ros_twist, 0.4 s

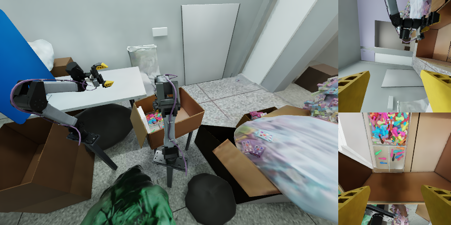R 315 -174 97, -2 -1 -100, 67 -74 -1, 91. L 312 187 318, 35 -93 6, -8 -9 -99, 93. Camera -260 -366 715, 66 17 -74, 26 -97 1

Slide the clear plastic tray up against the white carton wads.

right_twist: {linear: {x: 0.004, y: 0.002, z: 0.002}, angular: {x: 0.01, y: 0.00, z: 0.00}}
right_gripper: {position: 0.093}
left_twist: {linear: {x: 0.000, y: 0.000, z: 0.000}, angular: {x: 0.00, y: 0.00, z: 0.00}}
left_gripper: {position: 0.093}
